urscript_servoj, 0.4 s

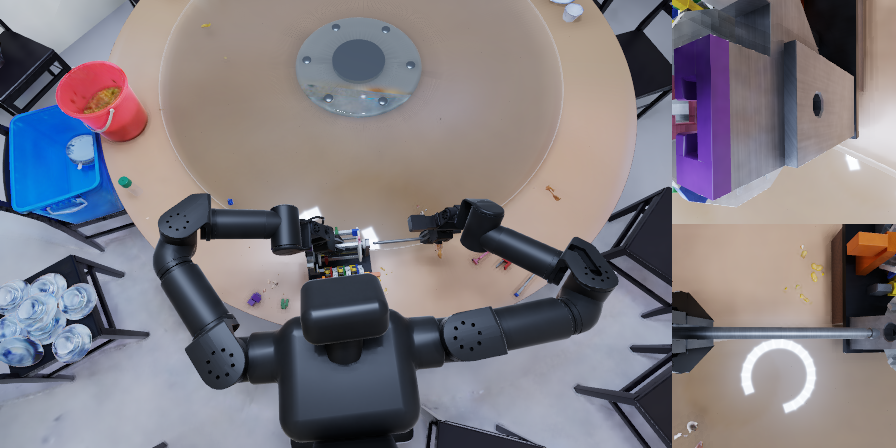R joints -91 -84 114 -127 -19 33 51, 322 -307 141, 0 25 -97, 100 0 0, 11. L joints -97 33 -116 -119 -102 -39 2, 321 -16 144, 0 -50 -87, 100 1 0, 20. Camera 10 4 1258, 33 -1 -94, -9 -100 -2
servoj([-1.5969, -1.4724, 1.9937, -2.2173, -0.3344, 0.5843, 0.8883]) # right
rq_move(228) # right
servoj([-1.6881, 0.5738, -2.0266, -2.0839, -1.7882, -0.6870, 0.0287]) # left
rq_move(207) # left

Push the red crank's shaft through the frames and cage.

rq_move(255) # right
servoj([-1.6837, 0.5691, -2.0299, -2.0805, -1.7883, -0.6869, 0.0242]) # left
rq_move(255) # left
